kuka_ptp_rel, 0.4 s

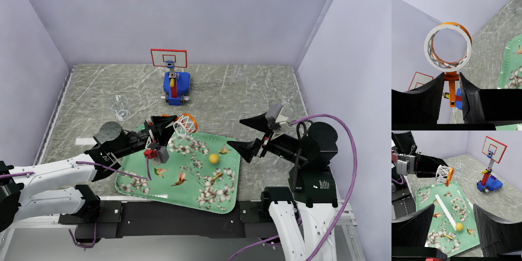R joints -1 19 42 -24 -59 -5, 139 -162 328, 52 86 -2, 86 -51 6, 72. L joints -49 61 21 45 22 59, 219 14 255, 35 -94 8, -43 -23 -87, 26. Camera -197 -38 878, 53 -2 -85, -1 -100 1

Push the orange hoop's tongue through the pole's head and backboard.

R: PTP_REL {A1 23.44, A2 1.02, A3 -9.06, A4 13.26, A5 28.41, A6 3.76}
R: GRIP(72.3)
L: PTP_REL {A1 -0.06, A2 0.13, A3 0.23, A4 -0.28, A5 0.03, A6 -0.21}
L: GRIP(11.3)
